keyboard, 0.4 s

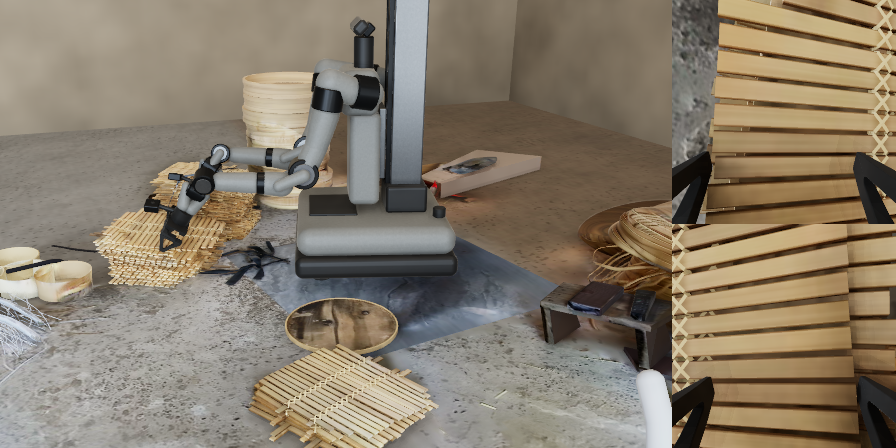R -514 765 2195, -56 80 -21, 3 27 96, 90. L -514 760 1947, -56 80 22, -2 -28 96, 90. Base. Camera 908, 0 34 94, 100 0 0

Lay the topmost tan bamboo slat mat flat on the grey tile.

R> r3 s6 i1 e1 x1 L> r2 w10 x1
